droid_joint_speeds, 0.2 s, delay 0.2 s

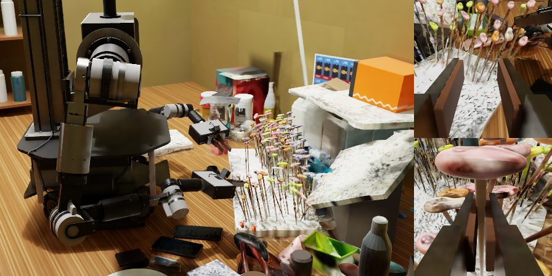R joints 81 -74 -106 -102 43 14 -30, 421 -240 192, 88 42 -22, 43 -90 -2, 4. L joints -87 -86 150 -113 -8 36 8, 405 -13 235, 40 -87 -29, -91 -42 0, 23. Camera 86 -1769 930, 13 93 -34, 99 -14 0

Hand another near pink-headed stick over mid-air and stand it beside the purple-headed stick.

[-0.08, -0.09, 0.18, -0.26, -0.06, 0.27, 0.00, 0.98, 0.00, 0.00, 0.00, 0.00, 0.00, 0.00, 0.00, 0.69]
